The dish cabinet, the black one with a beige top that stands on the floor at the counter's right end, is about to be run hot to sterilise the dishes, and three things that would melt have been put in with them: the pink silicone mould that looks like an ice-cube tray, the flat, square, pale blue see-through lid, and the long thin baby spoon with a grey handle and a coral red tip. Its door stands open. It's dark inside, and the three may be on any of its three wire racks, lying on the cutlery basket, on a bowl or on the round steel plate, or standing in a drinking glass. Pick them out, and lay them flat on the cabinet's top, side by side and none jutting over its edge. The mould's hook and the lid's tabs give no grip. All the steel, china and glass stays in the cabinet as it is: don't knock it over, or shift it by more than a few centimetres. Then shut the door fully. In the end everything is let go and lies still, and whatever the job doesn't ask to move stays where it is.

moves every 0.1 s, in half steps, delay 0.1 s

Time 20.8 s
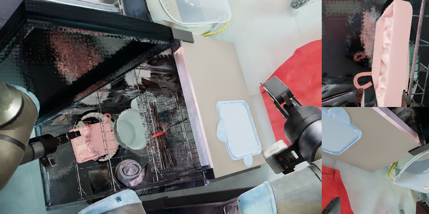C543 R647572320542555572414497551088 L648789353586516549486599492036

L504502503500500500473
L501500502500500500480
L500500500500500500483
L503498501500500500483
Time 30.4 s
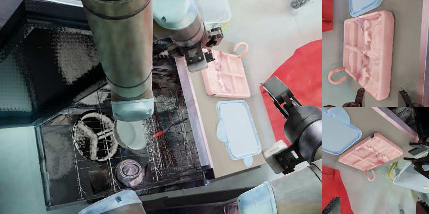C543 R647572320542555572414497551088 L644619369582550530453587483043

L500496500
L500496500
L500496500
L500496500
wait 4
L491498487491496496500
L479496475484492493500
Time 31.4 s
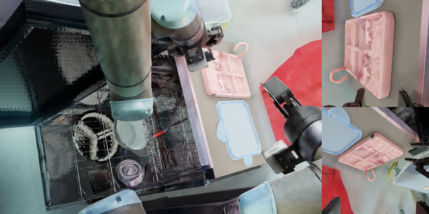C543 R647572320542555572414497551088 L644618369582549530454587482043

L466504459473486488500
L463514454467482486500
L465536444455476484500
L471552438449474482500
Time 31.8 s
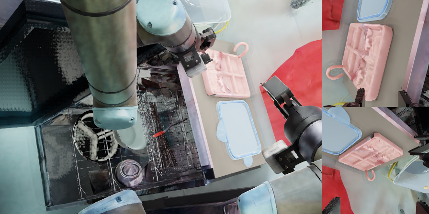C543 R647572320542555572414497551088 L638619362583548529463585463043

L479574432444470481500
L485586431441470480500
L496594431439468481495
L506598435439468484495
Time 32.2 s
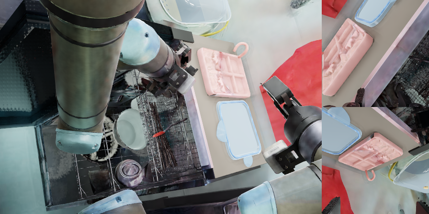C543 R647572320542555572414497551088 L634632349584548527484569429043

L518602438439468484495
L526602440440468483500
L538600440442470482500
L544596444444470481500
